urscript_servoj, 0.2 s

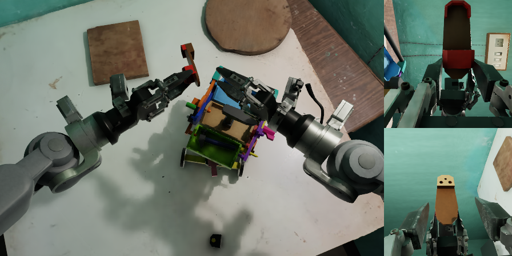R joints -2 41 -49 116 150 12 1, 512 104 298, 57 82 -6, 5 -11 -99, 60. L joints -41 -10 101 -109 -159 18 30, 505 170 302, 61 -79 1, -1 0 100, 36. Camera 183 140 922, 33 2 -94, 6 -100 0
servoj([-0.0297, 0.7219, -0.8634, 2.0177, 2.6227, 0.2153, 0.0224]) # right
rq_move(83) # right
servoj([-0.7214, -0.1785, 1.7574, -1.9019, -2.7824, 0.3153, 0.5308]) # left
rq_move(151) # left

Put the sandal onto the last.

servoj([-0.0492, 0.7628, -0.8537, 1.9945, 2.6453, 0.2431, 0.0046]) # right
rq_move(82) # right
servoj([-0.7271, -0.1785, 1.7636, -1.9019, -2.7823, 0.3153, 0.5308]) # left
rq_move(255) # left
